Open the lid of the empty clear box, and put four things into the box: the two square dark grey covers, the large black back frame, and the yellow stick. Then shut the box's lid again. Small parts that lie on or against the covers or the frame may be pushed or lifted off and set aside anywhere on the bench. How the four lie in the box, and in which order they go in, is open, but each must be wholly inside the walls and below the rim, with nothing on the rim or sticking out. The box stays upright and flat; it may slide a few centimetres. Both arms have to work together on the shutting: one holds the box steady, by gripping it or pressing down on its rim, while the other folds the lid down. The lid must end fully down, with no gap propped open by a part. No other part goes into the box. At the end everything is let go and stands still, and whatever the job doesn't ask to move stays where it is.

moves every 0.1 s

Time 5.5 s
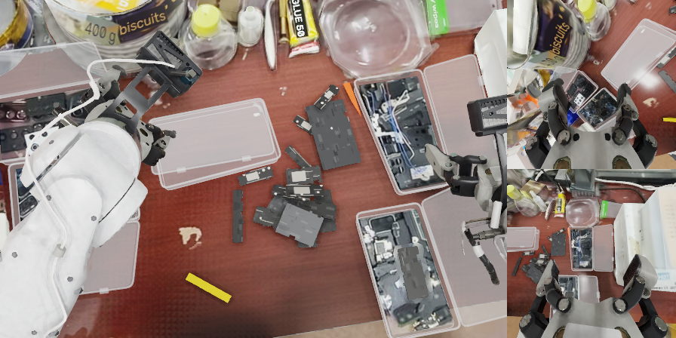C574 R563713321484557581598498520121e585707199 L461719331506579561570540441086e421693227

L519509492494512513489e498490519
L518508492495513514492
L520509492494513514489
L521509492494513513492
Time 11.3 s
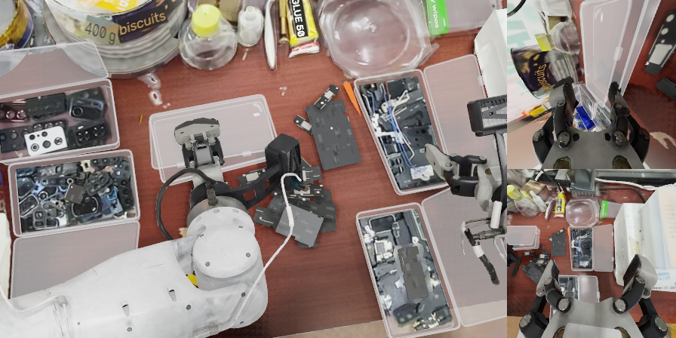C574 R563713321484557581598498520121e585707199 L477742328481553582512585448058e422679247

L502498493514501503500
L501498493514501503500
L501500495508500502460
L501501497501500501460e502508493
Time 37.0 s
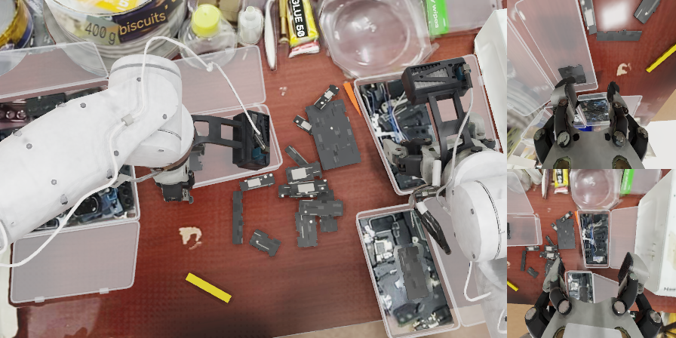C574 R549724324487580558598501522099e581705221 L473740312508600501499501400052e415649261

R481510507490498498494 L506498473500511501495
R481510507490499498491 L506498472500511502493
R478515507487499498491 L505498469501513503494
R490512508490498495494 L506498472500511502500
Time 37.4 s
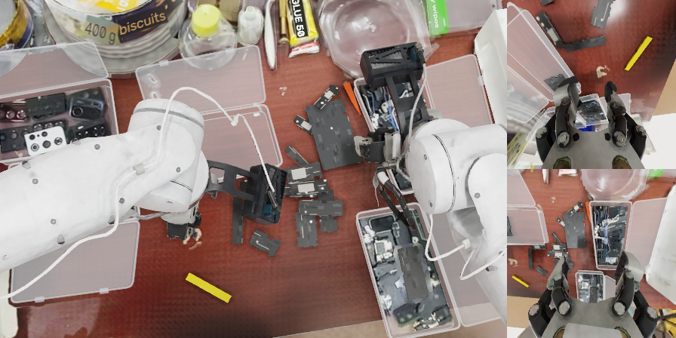C574 R540729325487589543597503523088e588698237 L476740300505600500483501402044e412648259

R486510508490499496490e515468542 L505498473500511501493
R480514507487499497491e506465545 L505498469501513502493
R488510509490499496494 L505499472500510502500
R488509509490499497491 L506499474500510502493
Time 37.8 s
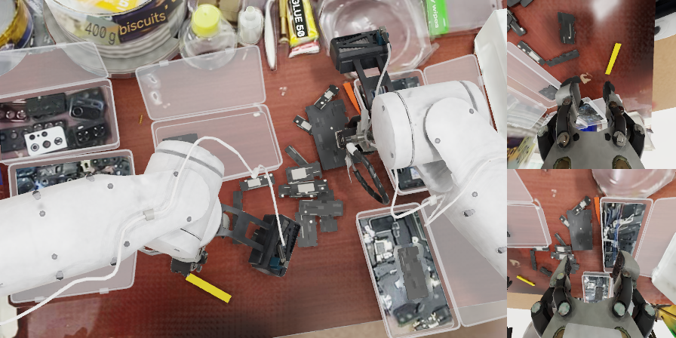C574 R533734327490595528597503524078e588687251 L478740289502600500468500405037e410648258

R483512505488499498491 L505499475501511502494
R485510506490499497494 L505499475500511502500
R493504504495500498500 L501499487500506501500
R496506503498500499500 L501503494500503500500
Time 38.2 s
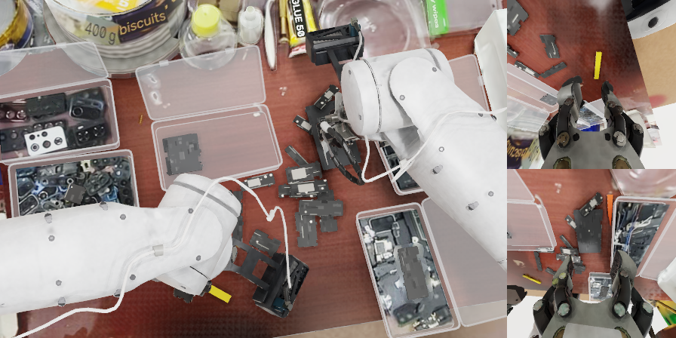C574 R529738329492598517597504524071e582681258 L480740281501600500457500410033e410648258

R496511502498500500500e500490508 L501507495500502500500
R495513500e500489509 L501509492500502501500
R501509503499500498500 L501508493
R500508502 L501506495500502500500
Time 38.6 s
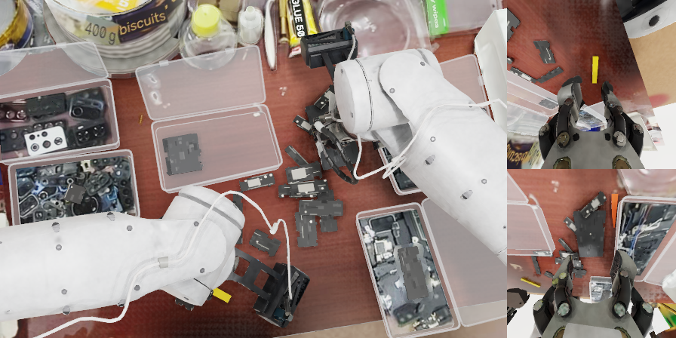C574 R527742329492599515597504524071e582678261 L480743279500600500455500411033e411650258

R497507501499500500500 L501505496e503497502
R497507500e499492506 L501505495e503496503
R497507500498500500500e499490507 L500504497500501501500
R501505502 L500503498
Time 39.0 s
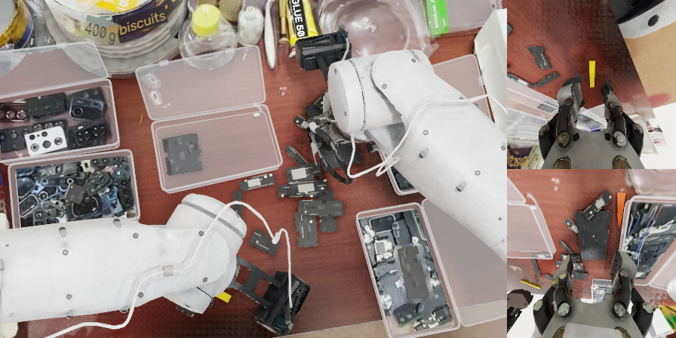C574 R526745329492599513597504524071e581677262 L481745278500600500453500412033e412649259

R500502502
hold
hold
hold
R500503500
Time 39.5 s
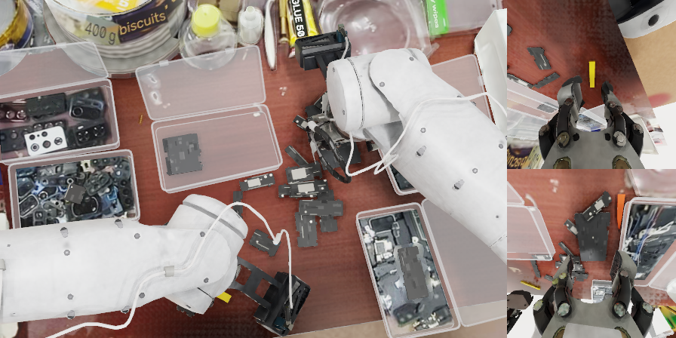C574 R526745329492599513597504524071e580676262 L481745278500600500453499412033e412649259

R500506500500499500500
R500507500
R500508499
R500508499e502495503
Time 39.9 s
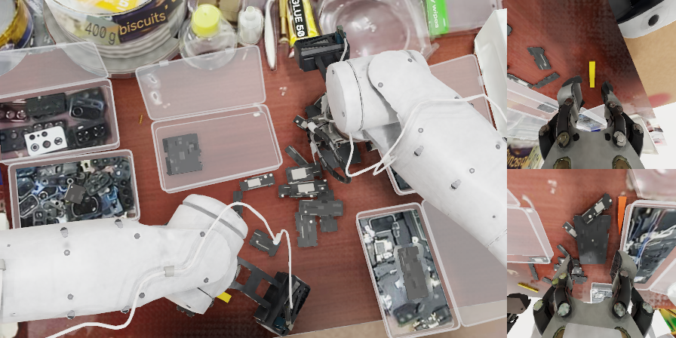C574 R525748329492599513597505525071e580677262 L481745278500600500453499412033e412649259

R500508498e503493504
R504506501
R503507501
R502506500
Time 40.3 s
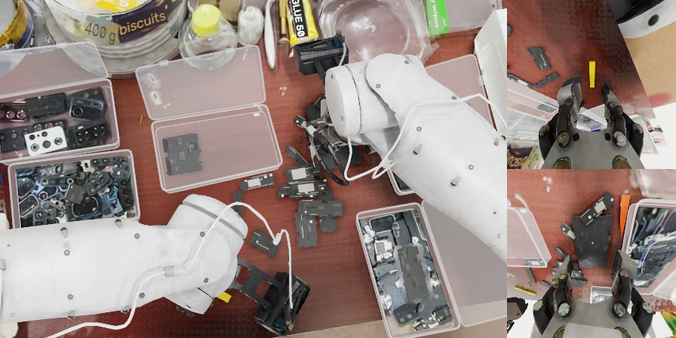C574 R526750330492599513597504525071e580675263 L481745278500600500453500412033e412649259

R500506499
R500506499
R500507499
R500507499e500496502
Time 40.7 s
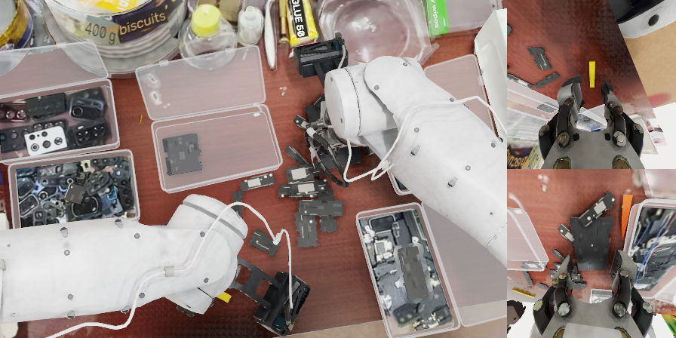C574 R526752330492599513597505525071e579676263 L481745278500600500453500412033e412649259

R500507498e500495503
R500500500500500500500
R500500500
hold
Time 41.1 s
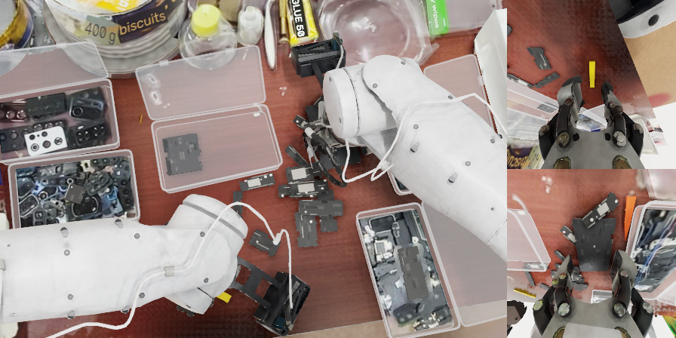C574 R525752330491599513597505525071e579674264 L481745278500600500453500412033e412649259

hold
R501501500500500500472
R501500500500500500472
R500501499500500500482
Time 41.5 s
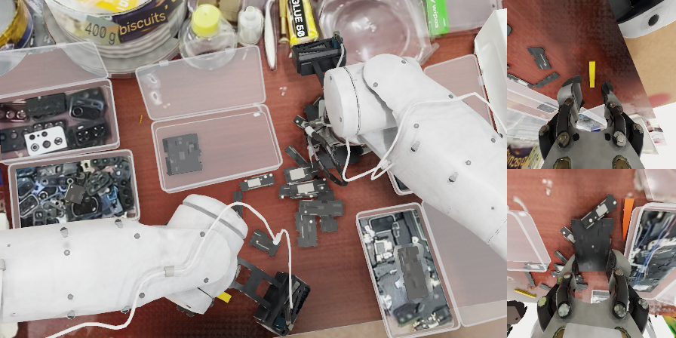C574 R525752330491599513597505525054e580674264 L481745278500600500453500412033e412649259

R500501498500500500489
R500498496500500500489
R501496495499500500489
R501493493
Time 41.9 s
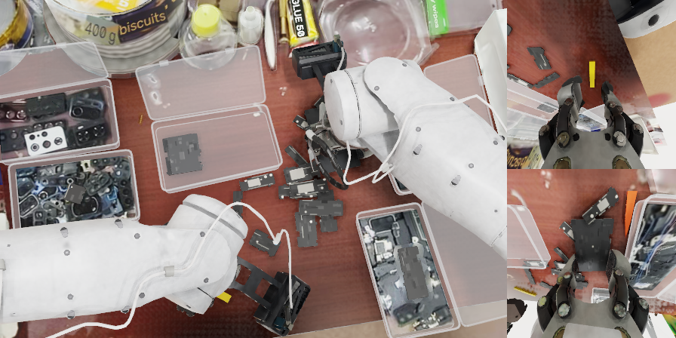C574 R525751328492599512597505525054e581674264 L481745278500600500453500412033e412649259

R502492492
R502490491
R502490490e515492500
R501480492e515487503
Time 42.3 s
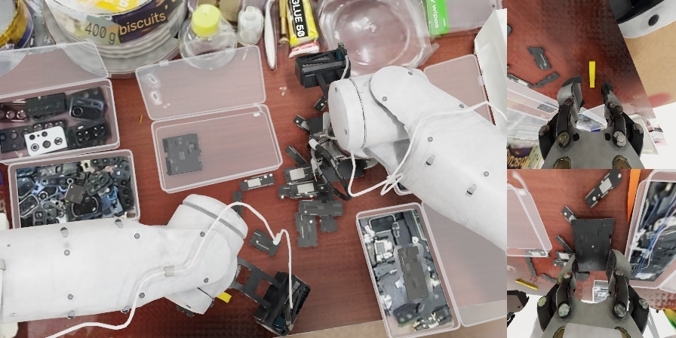C574 R526748324491599511597506524054e586673263 L481745278500600500453500412033e412649259

R502470497
R501478501
R500491502
R500498501
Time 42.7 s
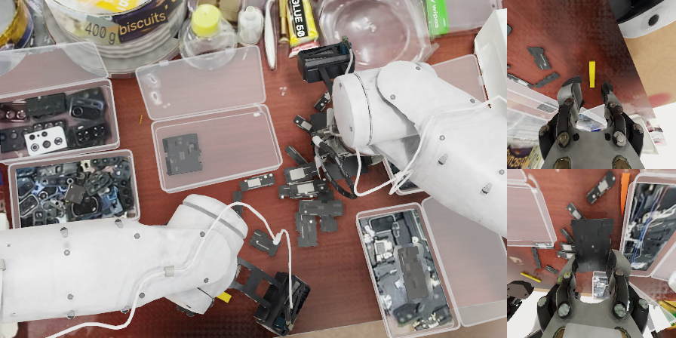C574 R526742323491599512597505525054e588670264 L481745278500600500453500412033e412649259

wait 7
R494499501502492499490 L500506500500501500500
R487498502503483499490 L499512500
R481498502503480499490 L499516498
R482498504503481498490 L498516498
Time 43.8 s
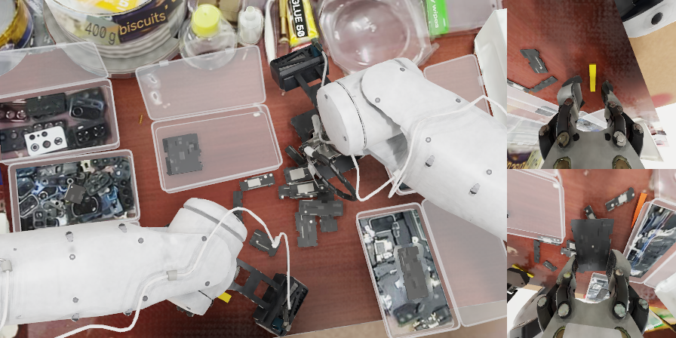C574 R521741324490599514589503546054e586668266 L480750278499600500453500412033e413651259

R484499504503481498490e489488509 L499511498
R484499504503481498490e490488509 L500507498
R485498505504481498490 L501505499
R483498504504481498490 L500505499
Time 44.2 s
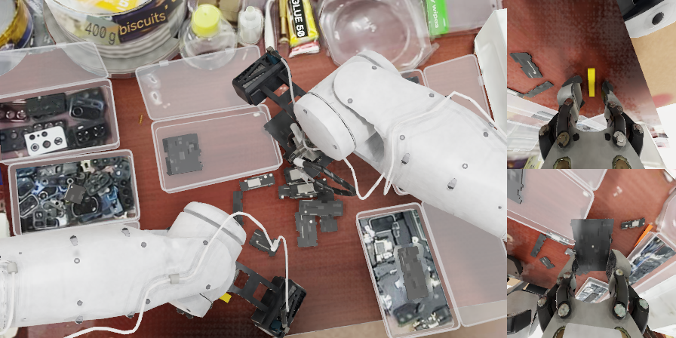C574 R514740325488598515572498570054e582665268 L480753278499600500452500412033e413653259

R483498503503481498490 L500503500500500499467
R483498504503481498490 L501502499500500499467
R484499505503482498490 L499502497499500500480
R484499504503482499490 L499501498500500500492e502495502
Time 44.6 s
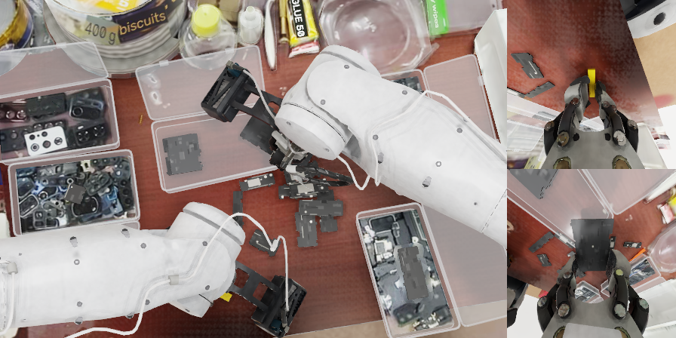C574 R507739326485598515550494587054e577663270 L480753278500600501452501412009e413653258

R483499503503481499490 L500501498500500500492e502495503
R484498504503481498490 L499501498499500500492
R483498504503481498490 L499497498
R483498504503481498490 L500493498
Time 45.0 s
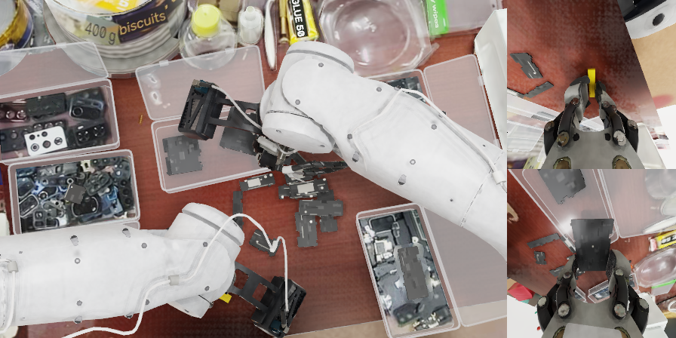C574 R500739327483597515523489597054e571661271 L480753277500600500453500412009e413651259

R484499503503481498490 L500487500
R485500504503481499490 L500483501
R487501504503482499490 L500476501
R489502503503482498490 L501471501
